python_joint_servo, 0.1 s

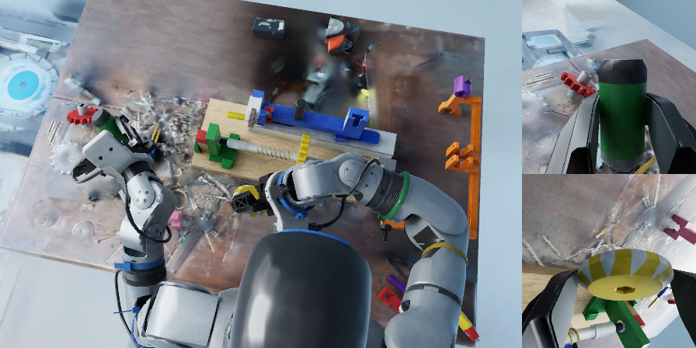R joints -76 -22 57 -5 -29 -37 65, 200 91 84, -2 50 -87, -46 76 45, 64. L joints -1 24 29 -38 -54 37 53, 271 345 118, 71 67 -22, 70 -66 28, 31. Camera -1 41 859, 31 6 -95, 19 -98 0
right.servo_j([-1.323, -0.385, 0.989, -0.080, -0.501, -0.650, 1.135])
right.gripper.move(0.064)
left.servo_j([-0.023, 0.416, 0.501, -0.662, -0.944, 0.651, 0.931])
left.gripper.move(0.031)

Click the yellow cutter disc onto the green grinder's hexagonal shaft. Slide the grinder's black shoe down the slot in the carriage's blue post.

right.servo_j([-1.301, -0.415, 0.928, 0.007, -0.347, -0.622, 1.122])
right.gripper.move(0.050)
left.servo_j([-0.007, 0.330, 0.404, -0.677, -0.823, 0.454, 0.772])
left.gripper.move(0.016)
